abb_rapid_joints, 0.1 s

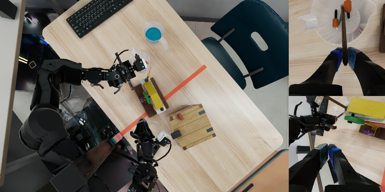R joints -15 28 -17 129 73 -20 -43, 223 -1 251, 49 74 -46, 16 -59 -79, 0. L joints -35 -47 63 90 -47 28 59, 318 207 106, 38 13 -92, -23 -95 -23, 7. Camera 251 21 1074, 4 5 -100, 78 -62 0
T_ROB_R: MoveAbsJ [-14.7,28.2,-17.4,128.9,72.7,-19.9,-42.6], vmax, fine, tool0;
T_ROB_R: g_MoveTo 0.0;
T_ROB_L: MoveAbsJ [-35.2,-46.9,62.6,90.2,-46.6,27.8,58.6], vmax, fine, tool0;
T_ROB_L: g_MoveTo 7.1;

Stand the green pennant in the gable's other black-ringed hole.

T_ROB_L: MoveAbsJ [-36.2,-50.9,61.9,97.6,-47.3,29.7,63.6], vmax, fine, tool0;
T_ROB_L: g_MoveTo 0.0;
